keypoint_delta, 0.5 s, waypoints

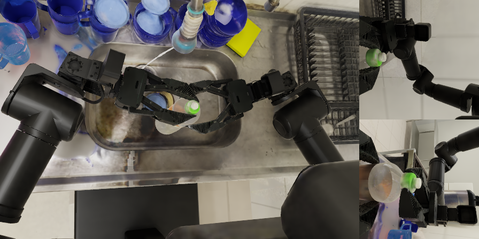R 197 649 120, -94 18 -29, -30 0 96, 62. L 205 589 122, 98 3 -22, -22 0 -98, 31. Camera 812, 28 95 15, 96 -28 0

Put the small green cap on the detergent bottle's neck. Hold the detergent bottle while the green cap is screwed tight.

R498500507494497528514497449 L502501509490499473503499500
